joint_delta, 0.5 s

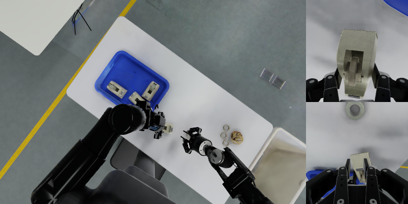R joints 70 -21 -25 80 50 -13 -22, 281 -70 128, -6 42 -91, -99 -13 0, 29. L joints -83 -11 61 -76 59 6 -7, 246 41 72, -2 -38 -92, 90 40 -18, 50. Camera 306 148 1003, 3 2 -100, 56 -83 0

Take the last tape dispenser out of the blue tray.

R500500500500500500500501 L605499356633755356444459
